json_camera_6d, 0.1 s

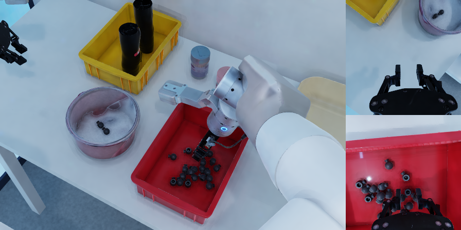R 64 79 948, -22 45 86, 52 -70 50, 27. L -337 -136 925, 46 46 76, 16 80 -58, 27. Camera 853, 0 -59 -81
{"right": {"position": [0.064, 0.079, 0.948], "rotation": [-0.825, -0.560, 0.080, 0.520, -0.695, 0.497], "gripper": 0.027}, "left": {"position": [-0.337, -0.136, 0.925], "rotation": [0.871, -0.393, -0.296, 0.163, 0.799, -0.579], "gripper": 0.027}}

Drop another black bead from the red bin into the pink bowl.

{"right": {"position": [0.059, 0.087, 0.961], "rotation": [-0.825, -0.559, 0.081, 0.520, -0.695, 0.497], "gripper": 0.027}, "left": {"position": [-0.337, -0.136, 0.925], "rotation": [0.870, -0.393, -0.296, 0.164, 0.799, -0.578], "gripper": 0.028}}
